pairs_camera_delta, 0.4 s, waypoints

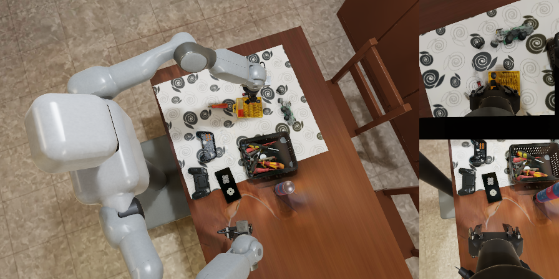R 114 368 1283, -4 2 100, 98 -17 4, 70. L 219 -198 1519, 15 21 97, 5 97 -22, 18. Camera 1454, 0 -22 -98

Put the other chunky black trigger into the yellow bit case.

R: position x=+0 y=+0 z=+0 grip=+1 | L: position x=-1 y=+1 z=+1 rotation rx=-0.1 ry=-0.1 rz=+0.2 grip=+15
